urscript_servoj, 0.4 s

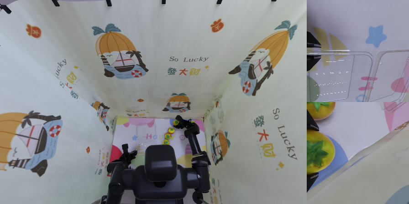R joints -9 -18 13 -74 23 26 55, 481 -215 46, 33 47 -82, 82 -58 0, 68. L joints 47 17 10 -124 42 53 -1, 200 218 52, 43 -36 -82, 2 -91 41, 12. Camera 55 16 1454, 44 1 -90, -3 -100 -2
servoj([-0.1607, -0.3149, 0.2235, -1.2970, 0.3968, 0.4459, 0.9615]) # right
rq_move(94) # right
servoj([0.8156, 0.3001, 0.1680, -2.1658, 0.7387, 0.9334, -0.0244]) # left
rq_move(227) # left

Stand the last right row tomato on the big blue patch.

servoj([-0.1875, -0.3024, 0.2307, -1.1943, 0.3837, 0.3775, 0.9326]) # right
rq_move(59) # right
rq_move(248) # left
